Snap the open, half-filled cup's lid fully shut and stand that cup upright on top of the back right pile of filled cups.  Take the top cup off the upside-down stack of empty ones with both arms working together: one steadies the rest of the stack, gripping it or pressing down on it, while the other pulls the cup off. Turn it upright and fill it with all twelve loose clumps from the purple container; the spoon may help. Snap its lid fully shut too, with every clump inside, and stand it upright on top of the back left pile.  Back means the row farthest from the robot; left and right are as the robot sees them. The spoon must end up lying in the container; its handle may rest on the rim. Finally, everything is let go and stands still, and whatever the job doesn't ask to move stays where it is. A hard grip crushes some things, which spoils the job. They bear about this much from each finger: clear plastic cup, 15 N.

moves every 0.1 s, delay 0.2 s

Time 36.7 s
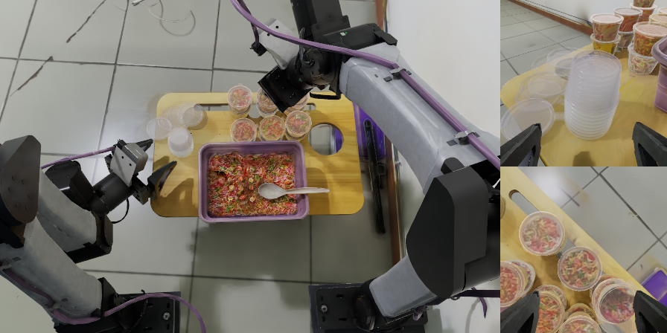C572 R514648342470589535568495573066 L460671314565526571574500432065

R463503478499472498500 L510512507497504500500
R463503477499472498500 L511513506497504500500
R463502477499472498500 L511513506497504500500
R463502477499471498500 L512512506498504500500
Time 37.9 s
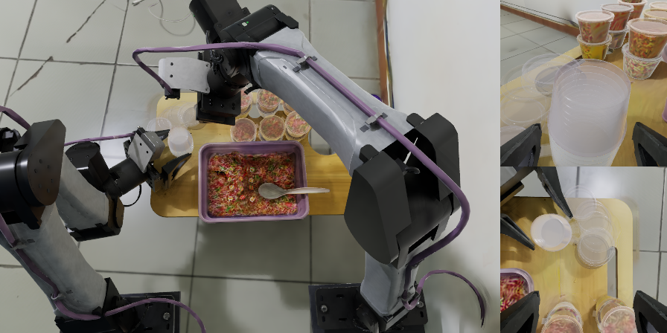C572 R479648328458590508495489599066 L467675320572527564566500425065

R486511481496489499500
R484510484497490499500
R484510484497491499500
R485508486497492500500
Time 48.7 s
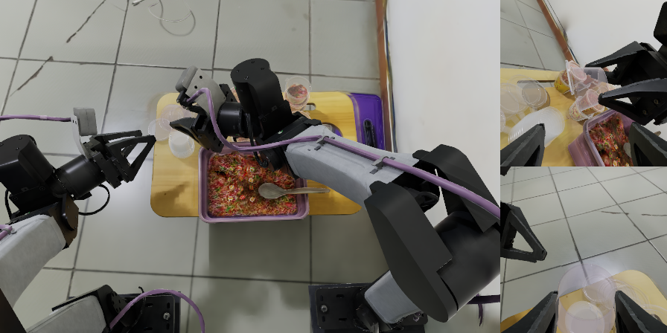C572 R469646323412539527534511593039 L458646312573521565557429458059

R493479513505516523500 L501489506482494480500
R495485513503516523500 L501488507483493481500
R496487512502516523500 L501488507483493481500
R497486511503512518500 L500490507483493481500
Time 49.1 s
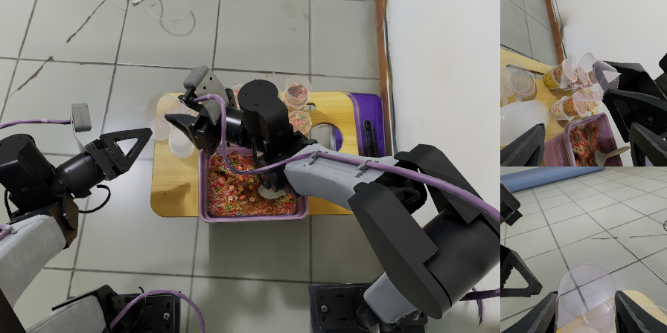C572 R468642324411522540544517588039 L458645313574519565543412478059

R499485510504509513500 L499491507482492481500
R500484509504506509500 L499492507482492481500
R500490507503504506500 L499493507481492481500
R499495505502503504500 L499493507481491481500
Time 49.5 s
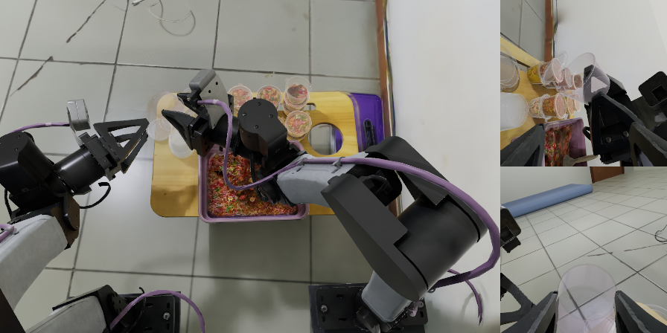C572 R468640326413511548550523584039 L459642314574516566525403495059

R499497504502502503500 L499493507481491482500
R499499503501502502500 L499492507482491482500
R498500502 L499493507482491481500
L499493508482491481500
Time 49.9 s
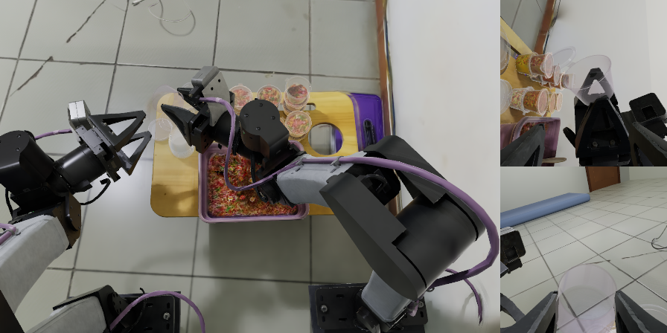C572 R468638327414507551551523583039 L460640315573515567507401515059

L499493508481491481500
L498495506487493487500
L497496505492494492500
L497497505496496496500
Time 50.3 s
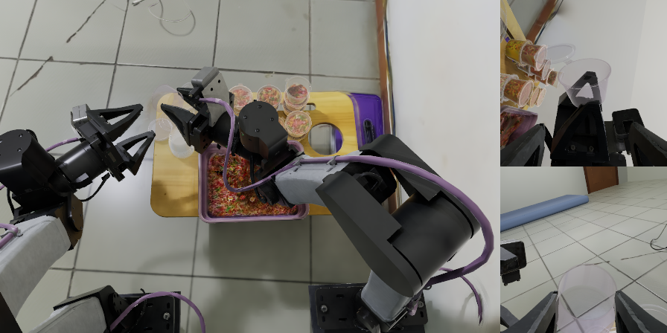C572 R468639327415506551551523583039 L460638316571515569488406533059

L497498505499497498500
L498498504
L498498504
L498499504
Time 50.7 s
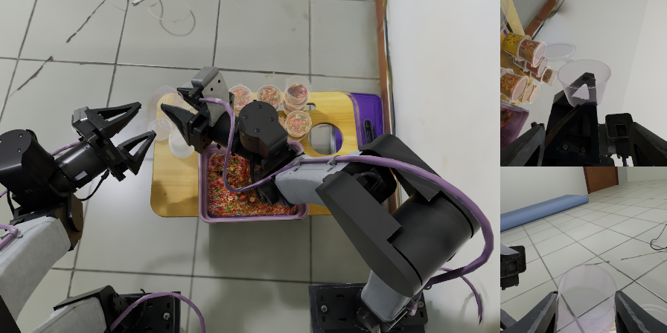C572 R468639327415506552551523583039 L460638316571514569482409537059

L499500503
hold
hold
hold
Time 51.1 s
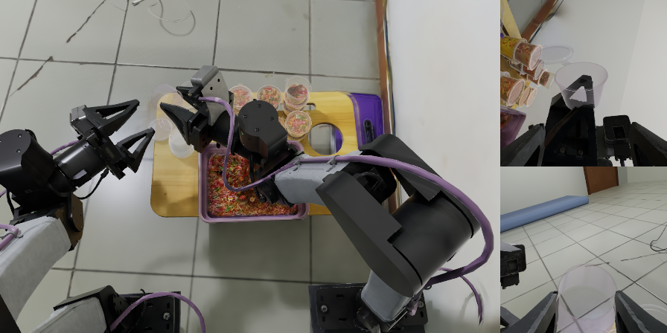C572 R467638327415506552551523583039 L460637317569514571481409536060

hold
hold
hold
L508503507
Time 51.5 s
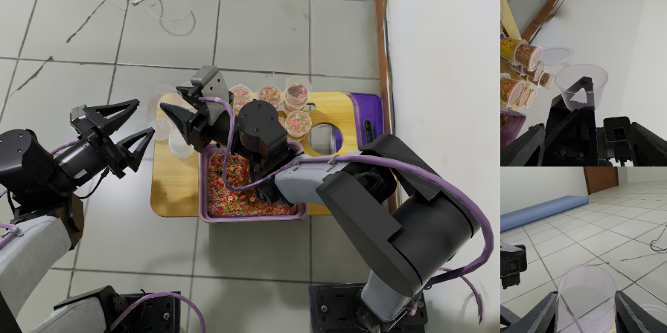C572 R467638327415506552551523583039 L459637317569514571481409536060

L514505513499500499500
L517506517
L508500514
L504496515502497500500
L504495514503497500500
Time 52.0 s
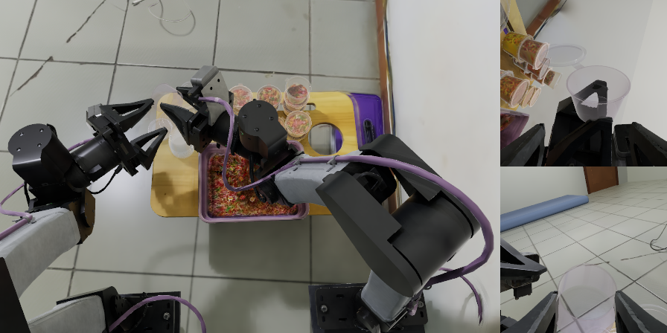C572 R467638327415506552551523583039 L465641319571516568481410540060

L506497514
L504498510
L502496509
L502496509
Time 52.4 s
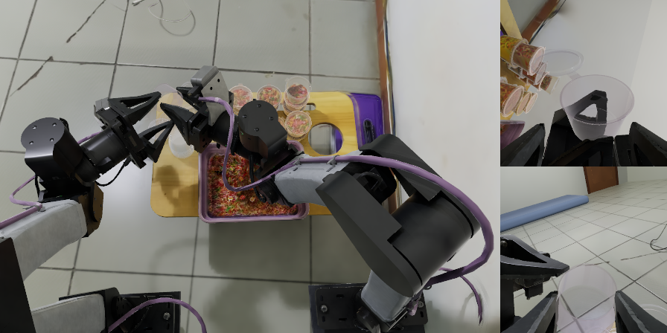C572 R467638327415506552551523583039 L467641322571515569481410539060

L504497509
L504498509
L504498509
L502497507
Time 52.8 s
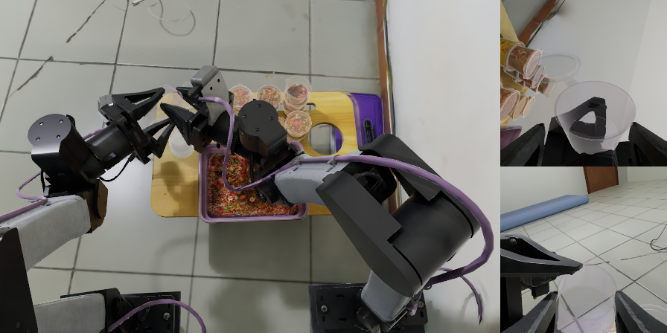C572 R467638327415506552551523583039 L468641325570515570481410538060

L500497505
L498497503
L499497503
L499497502
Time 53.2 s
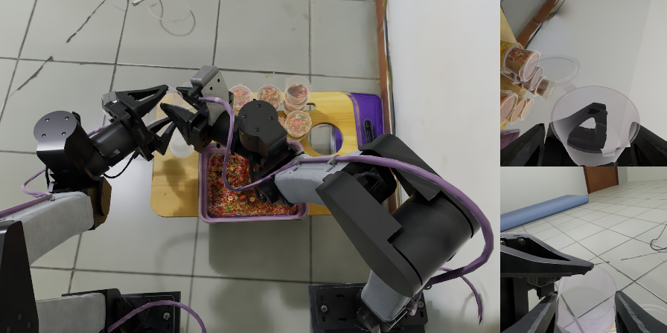C572 R467638327415506552551523583039 L470641326570515570481410538060

L499498502
hold
hold
hold
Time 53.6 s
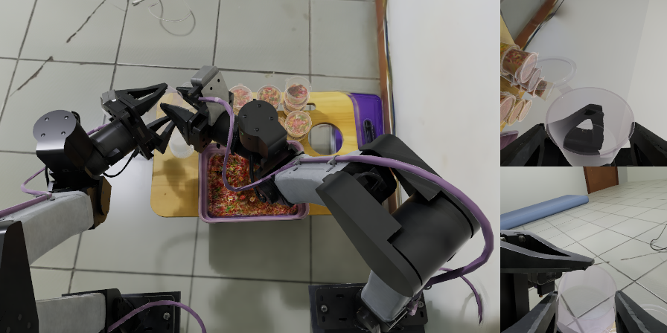C572 R467638327415506552551523583039 L469641327569514571480409537060

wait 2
L500500501500500500495
L501499501500500500495
L501499501500500500495
L501499500499500500495
